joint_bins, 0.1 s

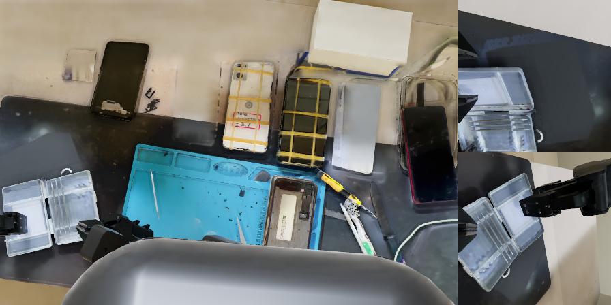R joints -3 -6 77 -76 -6 12 -3, 168 245 27, 26 81 -53, 95 -31 0, 0. L joints -1 87 -67 -107 113 17 10, 157 370 36, 7 -30 -95, 24 -92 31, 40. Camera 158 11 934, 17 2 -98, 10 -99 0

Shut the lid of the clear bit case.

128 128 128 128 128 128 128 0 128 127 128 127 128 128 129 95
